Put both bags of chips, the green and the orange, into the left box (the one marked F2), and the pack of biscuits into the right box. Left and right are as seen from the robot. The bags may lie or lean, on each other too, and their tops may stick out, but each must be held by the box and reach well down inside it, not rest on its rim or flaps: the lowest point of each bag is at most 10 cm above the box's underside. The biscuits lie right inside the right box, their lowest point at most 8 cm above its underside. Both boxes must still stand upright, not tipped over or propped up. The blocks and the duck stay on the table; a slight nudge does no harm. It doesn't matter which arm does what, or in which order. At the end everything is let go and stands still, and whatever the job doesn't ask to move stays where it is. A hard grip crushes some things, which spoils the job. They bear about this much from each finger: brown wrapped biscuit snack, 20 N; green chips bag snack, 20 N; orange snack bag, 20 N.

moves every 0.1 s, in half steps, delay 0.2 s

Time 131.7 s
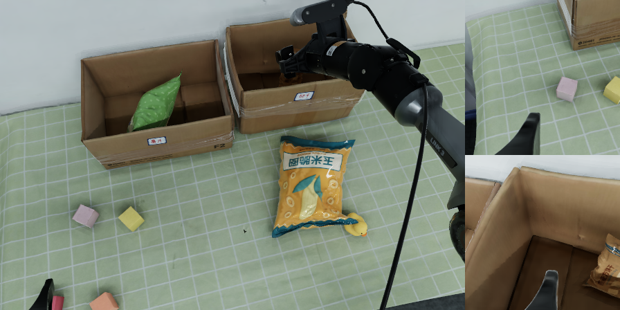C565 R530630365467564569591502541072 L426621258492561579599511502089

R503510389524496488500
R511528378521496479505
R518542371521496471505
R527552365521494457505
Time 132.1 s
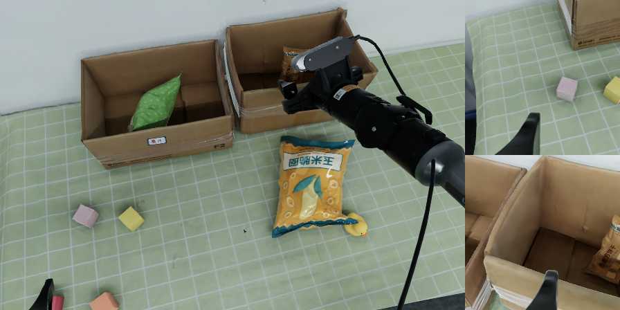C565 R530629347467555577589490545073 L426621258492561579599511502089

R535558364520494446500
R541560367520488436505
R542560371519484430500
R541558379515478429500
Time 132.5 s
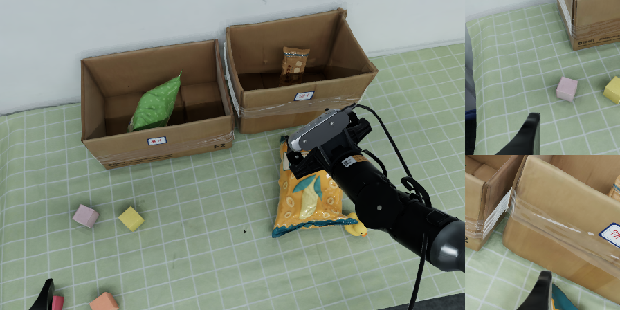C565 R534636327474552581582467547079 L426621258492561579599511502089

R540558385511474429500
R537560392507468430505
R536562396504466432505
R538566411500466433500
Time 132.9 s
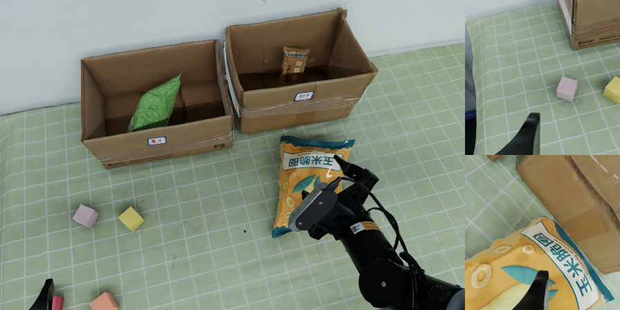C565 R541645304484552584550431552083 L426621258492561579599511502089

R540570425498466435500
R531570456493476450500
R521570479492486462500
R511550494493494479500
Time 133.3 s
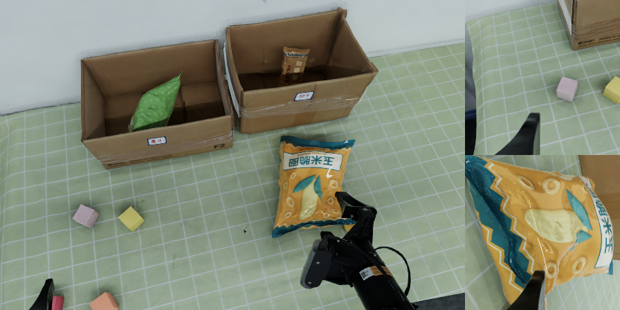C565 R546655290487556582511419557087 L426621258492561579599511502089

R505528497495498491500
R505516497
R507514495
R509512495
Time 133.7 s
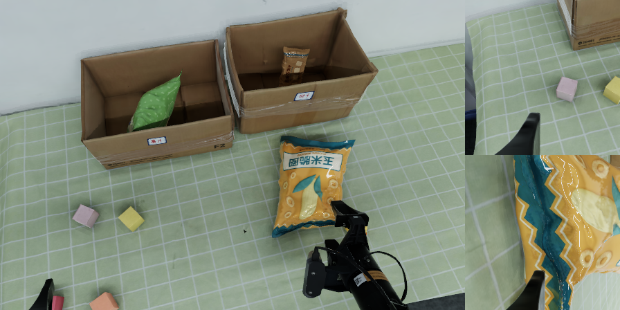C565 R547661289489559580498419559087 L426621258492561579599511502089

R509512495
R507510497
R505508497
R502504498
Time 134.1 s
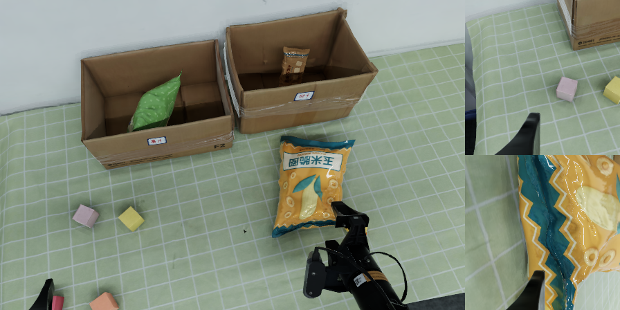C565 R548662288490560580498420560087 L426621258492561579599511502089

hold
hold
hold
R499512508498502498500
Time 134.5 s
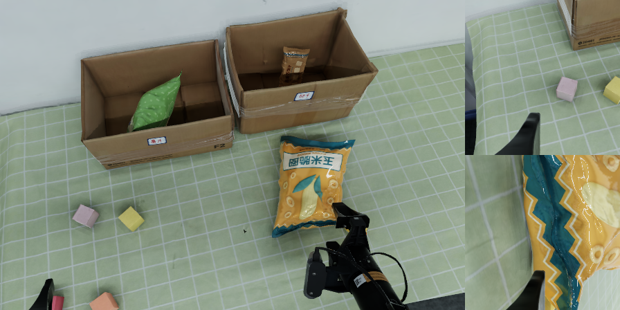C565 R548662288491560579499420560087 L426621258492561579599511502089

R498524516499502496500
R496536524499504494500
R490540529499504496500
R487540532
R487540534498502500500
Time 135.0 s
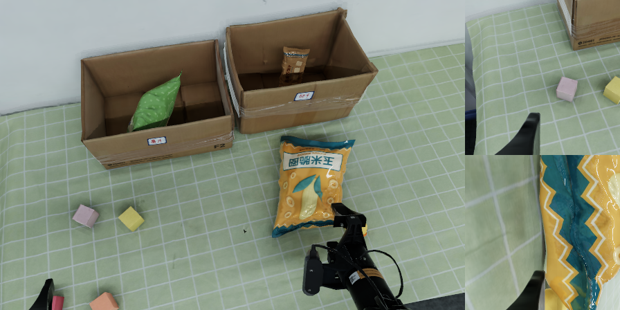C565 R549667289494562578496422562087 L426621258492561579599511502089

R488530537
R488522539
R491514535
R491508531
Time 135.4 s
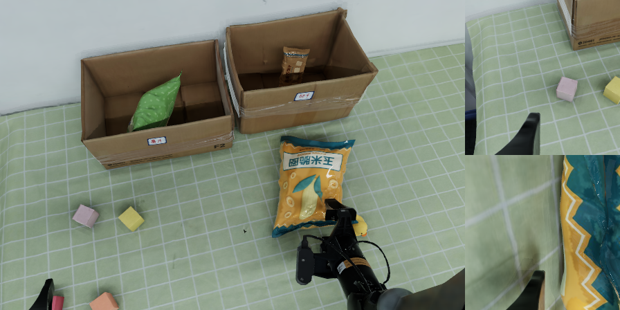C565 R549675294497564576495424564087 L426621258492561579599511502089

R491504521
R492504511
R495504505
R495504503
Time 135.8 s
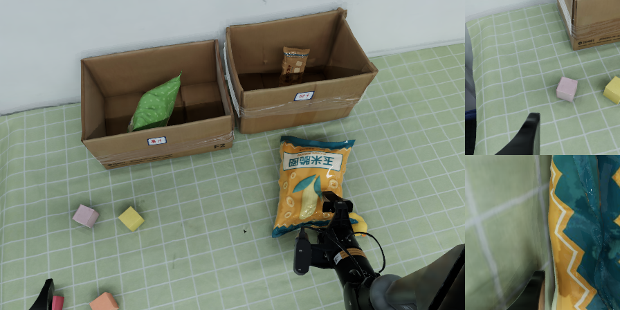C565 R548676298497563578495422563087 L426621258492561579599511502089

R495504503498502502495
R496504501498502502495
R496504499498500502492
R498502500498500502492
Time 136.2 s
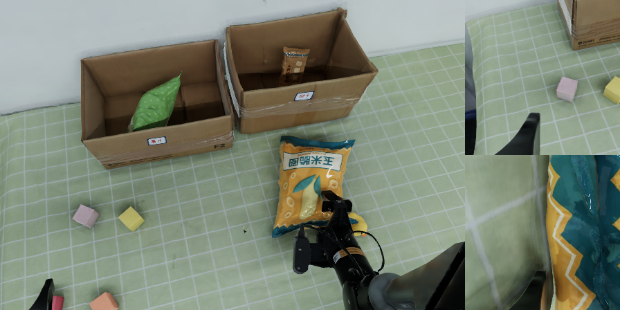C565 R548676299497563578495422563084 L426621258492561579599511502089

R498500500500500500492
R498498502500500500492
R498498500500500500492
R500500500500500500492
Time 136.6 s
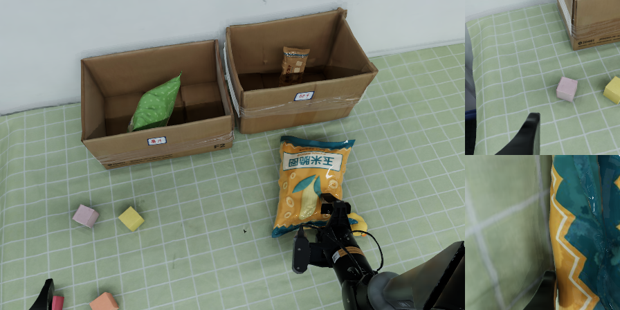C565 R548677299497564577496423563073 L426621258492561579599511502089

R500500500500500500492
R500498500500500500492
R500498500500500500492
R500498500500500500492
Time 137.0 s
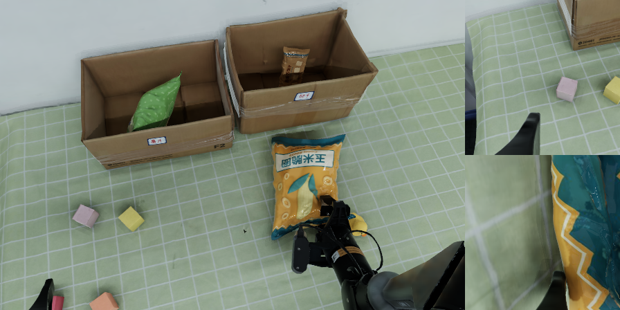C565 R548677299496564577496423564062 L426621258492561579599511502089

R500498500502500500492
R500496502502500500492
R500496502502500500492
R502496502502500500492
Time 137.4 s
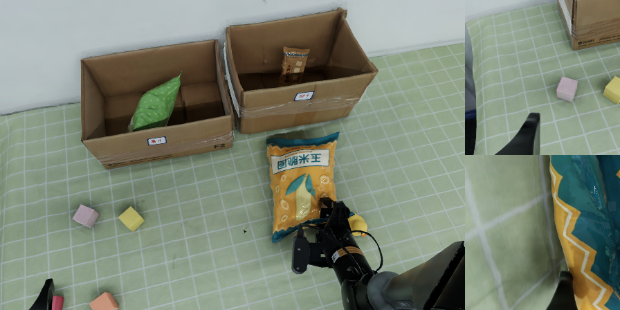C565 R548677298497564577496423564055 L426621258492561579599511502089

R500498502502500500492
R500498500500500500492
R500498500500500500495
R500498500500500500495
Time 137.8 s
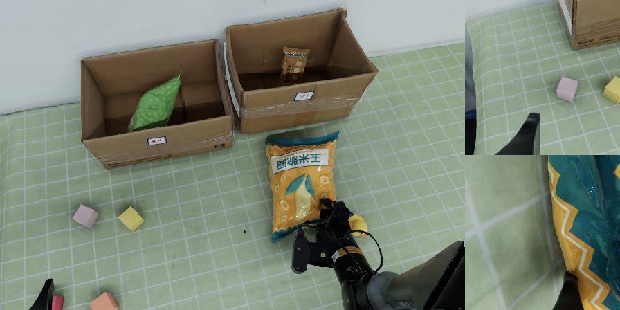C565 R548677298497564577496423564051 L426621258492561579599511502089

R498486498502500502506
R496472497504498503500
R489450492507494509500
R482434485508490515500
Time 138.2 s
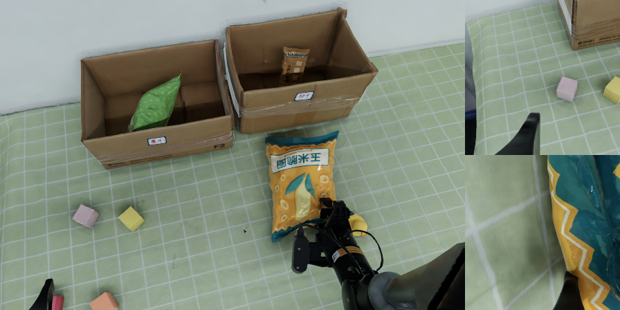C565 R547676299496563577496423563050 L426621258492561579599511502089

R459410476512482530500
R438394470516476543500
R430398469515476549500
R427410473510478550500
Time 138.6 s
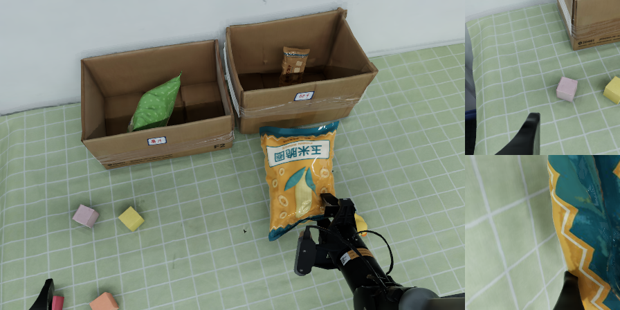C565 R543663297485557581503419558050 L426621258492561579599511502089

R450446480505486533500
R474476488502492516500
R489494492499496506500
R495498495
